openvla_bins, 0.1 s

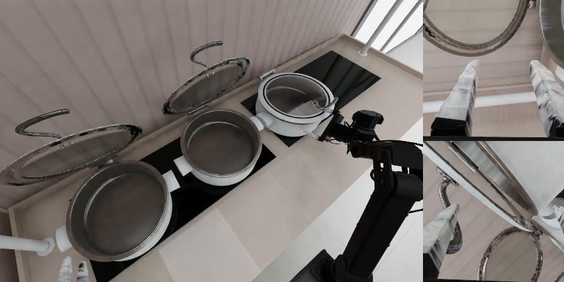R 426 -84 807, -51 -45 73, -43 87 24, 99. L -290 267 418, -33 -72 61, 4 63 77, 51. Camera 768, 0 -54 -84

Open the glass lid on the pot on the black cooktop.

126 122 122 127 128 128 253 128 128 128 128 128 128 127
